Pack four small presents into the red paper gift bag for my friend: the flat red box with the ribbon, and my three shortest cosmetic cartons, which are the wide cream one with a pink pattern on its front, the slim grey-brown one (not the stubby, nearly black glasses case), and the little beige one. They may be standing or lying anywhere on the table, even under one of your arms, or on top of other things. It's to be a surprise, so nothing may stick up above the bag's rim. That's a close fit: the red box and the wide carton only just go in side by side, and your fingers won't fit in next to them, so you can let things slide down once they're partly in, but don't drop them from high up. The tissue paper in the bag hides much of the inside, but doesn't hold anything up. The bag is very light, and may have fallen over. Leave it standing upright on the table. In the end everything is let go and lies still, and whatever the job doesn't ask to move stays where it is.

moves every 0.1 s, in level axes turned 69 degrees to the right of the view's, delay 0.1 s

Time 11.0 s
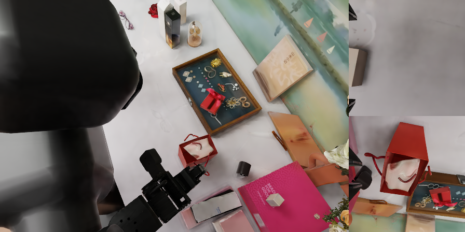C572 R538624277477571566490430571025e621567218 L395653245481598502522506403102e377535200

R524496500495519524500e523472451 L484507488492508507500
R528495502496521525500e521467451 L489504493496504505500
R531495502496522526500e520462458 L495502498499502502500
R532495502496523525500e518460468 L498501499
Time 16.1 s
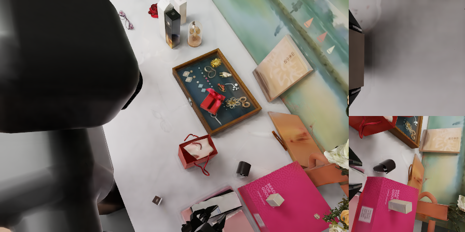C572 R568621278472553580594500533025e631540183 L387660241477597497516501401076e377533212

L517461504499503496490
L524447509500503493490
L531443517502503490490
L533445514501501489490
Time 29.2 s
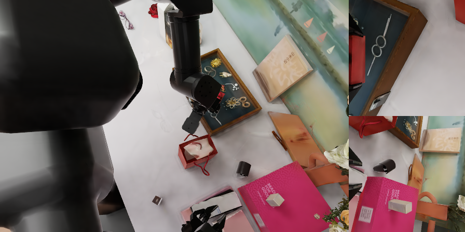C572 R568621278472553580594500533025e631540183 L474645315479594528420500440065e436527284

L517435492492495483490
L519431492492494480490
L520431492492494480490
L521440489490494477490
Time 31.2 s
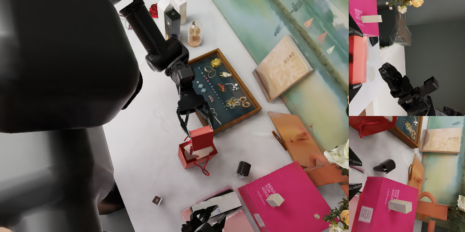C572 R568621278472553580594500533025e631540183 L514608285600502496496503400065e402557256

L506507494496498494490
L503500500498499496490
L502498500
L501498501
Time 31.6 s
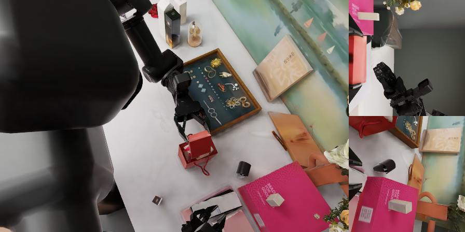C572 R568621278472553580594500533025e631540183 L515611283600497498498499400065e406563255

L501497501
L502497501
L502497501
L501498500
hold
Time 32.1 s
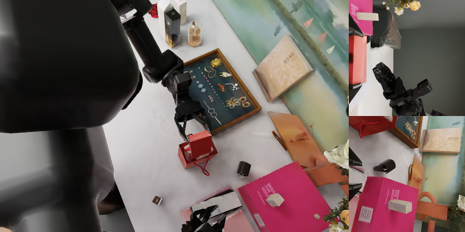C572 R568621278472553580594500533025e631540183 L515610284600496498498500400065e407564255

hold
L498506500500501499490
L496513500500501497490
L498521500
L501524499
L504522500
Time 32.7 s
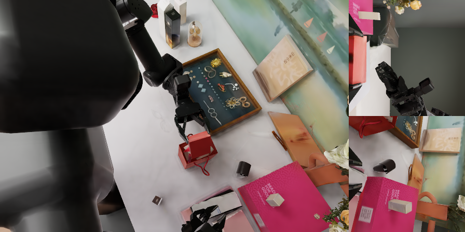C572 R568621278472553580594500533025e631540183 L515616284600493497497500400065e411569254

L505521500
L504519500499500502490
L503519500499500503490
L505517500500500508490
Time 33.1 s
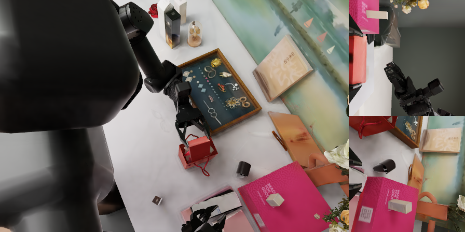C572 R568621278472553580594500533025e631540183 L517624284600495497497499400064e416572254

L508514499500500513490
L505505500501500508490
L505501500501500508490
L506506498500500513490
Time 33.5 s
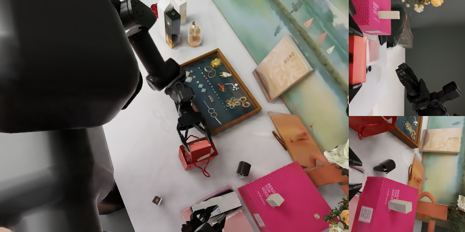C572 R568621278472553580594500533025e631540183 L519629283599511498498499400064e414568257

L507500500500501512490
L504499499500501506490
L503501499501500506490
L504505499500500509490
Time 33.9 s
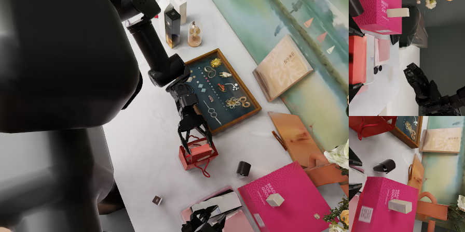C572 R568621278472553580594500533025e631540183 L521629283597524498498499400064e411562260

L506501499500501510490
L505501500501500509490
L502500500501500504490
hold
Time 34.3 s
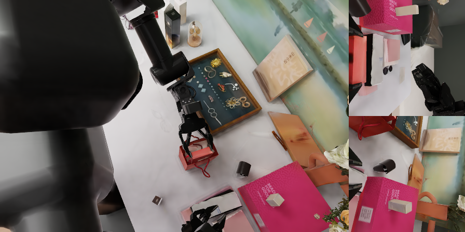C572 R568621278472553580594500533025e631540183 L524629284594534497497499400064e410558263

L499502499
L499502499
L499502499
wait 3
L500501500500500500514
L500501500500500500512
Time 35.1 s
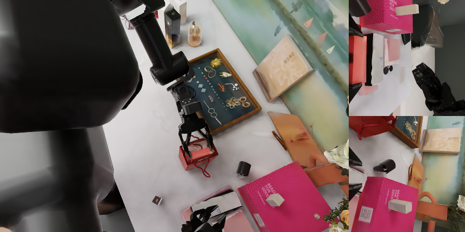C572 R568621278472553580594500533025e631540183 L523630283594534497497499400067e410558263

L500500500500500500508
hold
hold
hold
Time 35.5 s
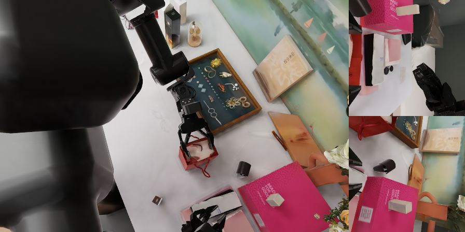C572 R568621278472553580594500533025e631540183 L523630283594534497497499400074e410558263

hold
hold
hold
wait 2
R498504494501499501523 L496493500
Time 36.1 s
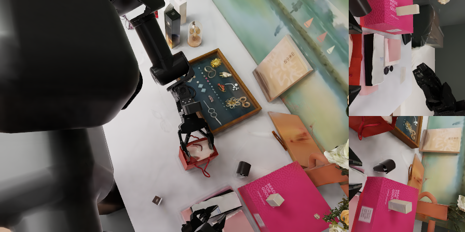C572 R568621278472553580594500533025e631540182 L523630283594534497497499400074e409557263

R496507487501498501523 L493486500
R492517470503495502515 L482473501
R487522458505492504500 L473462501
R486530448504492504500 L454473501
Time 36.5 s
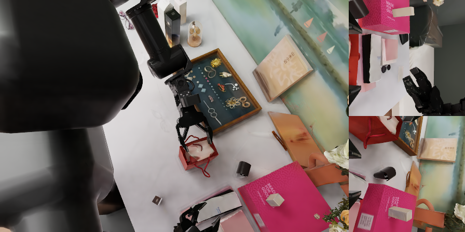C572 R564626267463546580591501541047e627543177 L516620283594534497497499400074e402551259

R485529447506491504500 L440487499
R485531446506491504500 L431500498
R485531447505491504500 L432500499
R485529450505491503500 L432503500
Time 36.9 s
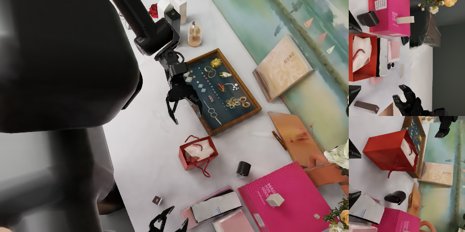C572 R557636245448535578584502555048e618551168 L490616282594533496496499400074e389543248

R486527453506492503500e467530486 L433503500
R489523462505493503500e470527491 L443503500
R491520470503495502500 L453503500
R495513482502497501500 L469502500
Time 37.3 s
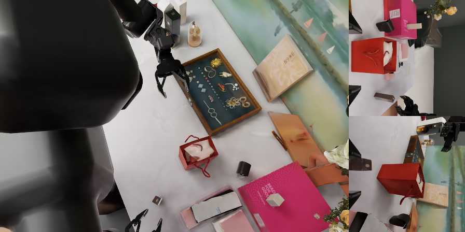C572 R552645228439527574577500564048e608561163 L467616281594534496496500400074e383539239

R496508489501498501500 L479503501
R498503496 L491501500
R498502499 L496502500
hold
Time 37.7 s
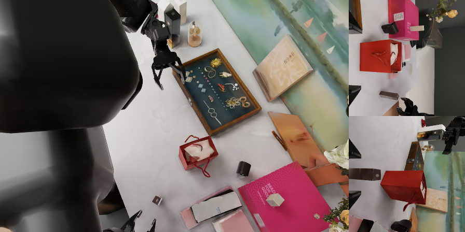C572 R551647225437526573576500565048e604565164 L462617282594534497497500400074e382539237

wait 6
R497503503500501500500
R494505506
R489511513500503500500
R485515518500504500500
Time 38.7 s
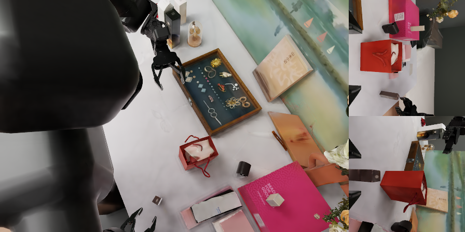C572 R549649228439526574577500564048e602567164 L462617282594534497497499400074e382539237

R484514519
R487513518
R492510513
R495506508
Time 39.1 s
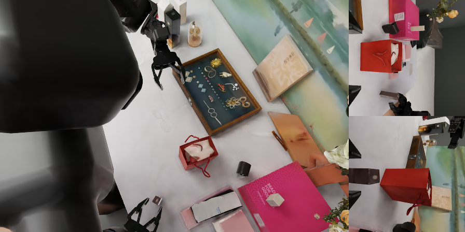C572 R543654235440526576579500562048e597572166 L462617282594534497497499400074e382539237

R497504504
R498503503
R499502501
hold
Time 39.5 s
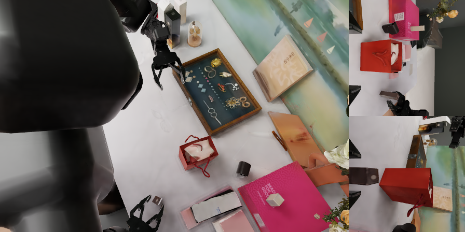C572 R542655236440526576579500562048e596574167 L462617282594534497497499400074e382539237

hold
hold
R500501500500500500463
R500500500500500500463
R500499500500500500474
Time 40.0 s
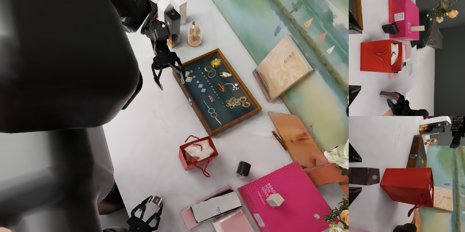C572 R542656236440526576579500562023e596574167 L462617282594534497497499400074e382539237

R500499500500500500489
R501500500500500500489
R501500500500500500489
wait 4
R500493500
R500486500
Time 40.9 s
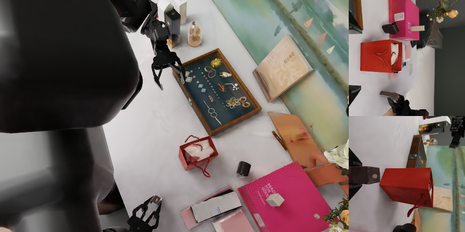C572 R542655236440526576578500562023e598571166 L462617282594534497497499400074e382539237

R500469503496502498490
R499456505491504497490
R495453508484508496490
R493461511478511493490
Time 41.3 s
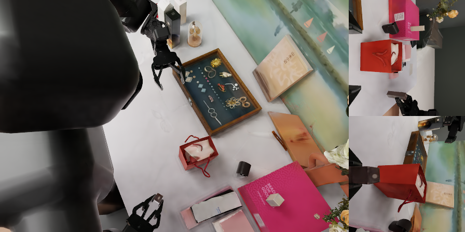C572 R542642239448540575583504556023e606558160 L462617282594534497497499400074e382539237

R490463514476511493490
R491465516476511494490
R490467520477511493490
R489469525477511493490e463544495
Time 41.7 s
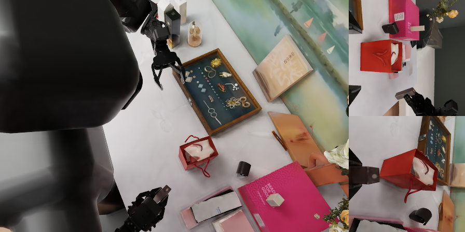C572 R540631243466571561592511538023e608550157 L462617282594534497497499400074e382539237

R486472536477512492490e413595509
R483471545475513491490e369632553
R475471558474513492490e455625630
R470468554482504495490e511586644
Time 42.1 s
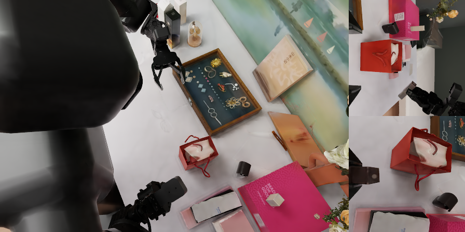C572 R538630251483588544598512514023e597569166 L462617282594534497497499400074e382539237

R471471561475502491490e593512750
R480474550478499491490e592490728
R507494548467503479490e570448744
R526512556459509470490e536416733
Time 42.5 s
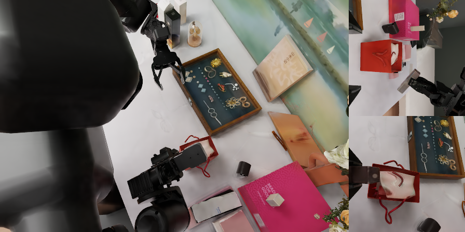C572 R516618265467587536594528516023e603581205 L462617282594534497497499400074e382539237

R536518563462513466490e510414694
R544518572466516464490e493416659
R545512570476516468490e488424618
R535503561486513476490e487439580
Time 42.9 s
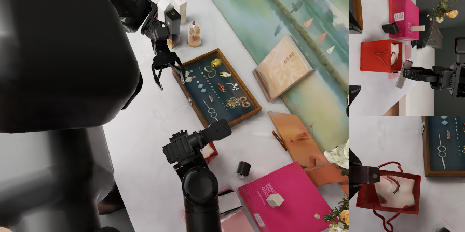C572 R518624276489599503599511503023e607570246 L462617282594534497497499400074e382539237

R519496539497506487490e492465540
R505496514501501496490
hold
hold
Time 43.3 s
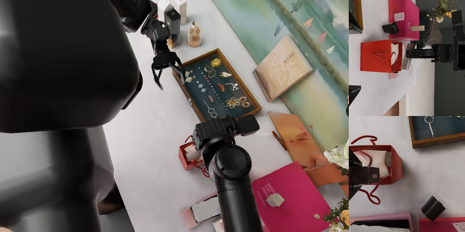C572 R523623286500600500600500496023e604558261 L462617282594534497497499400074e382539237

hold
R500507500
R500513500
R500511499
R500509498e500488509
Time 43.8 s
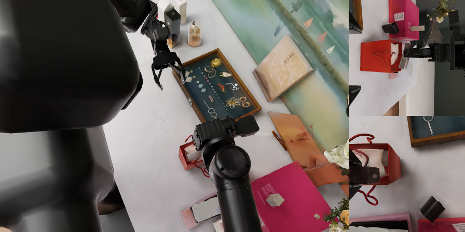C572 R523626286500600500600500496023e604558261 L462617282594534497497499400074e382539237

R500509499e500484511
R503507502
R502507501
R500507500
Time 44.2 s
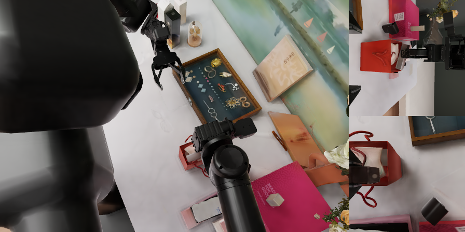C572 R523629286500600500600500496023e604555264 L462617282594534497497499400074e382539237

R499507499e498490507
R499507498e498488509
R502503501
hold
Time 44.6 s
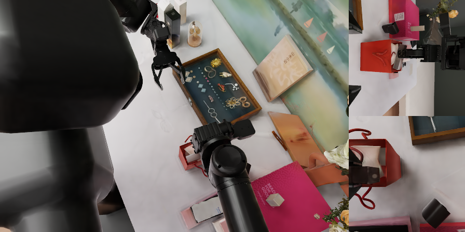C572 R523632286500600500600500497023e603553265 L462617282594534497497499400074e382539237

hold
hold
hold
R500500501500500500514
R500500500500499500512
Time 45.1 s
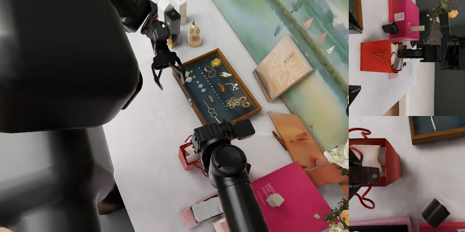C572 R523632286500600500600500496024e603552265 L462617282594534497497499400074e382539237

R499500500500499500509
hold
hold
hold
